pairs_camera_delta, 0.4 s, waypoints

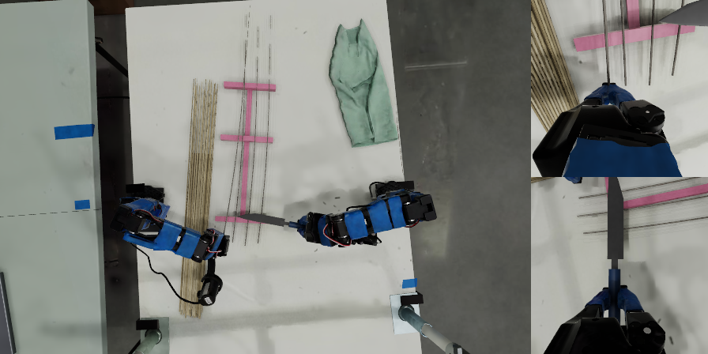R 93 116 711, -35 13 93, 18 -96 20, 15. L -102 168 750, 16 12 98, 97 17 -18, 2. Camera 809, 1 -6 -100

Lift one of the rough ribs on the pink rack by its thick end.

R: position x=-31 y=-14 z=-13 rotation rx=-2.3 ry=+0.8 rz=+9.9 grip=-15 | L: position x=+42 y=-32 z=-21 rotation rx=+2.3 ry=+5.9 rz=+8.6 grip=-2
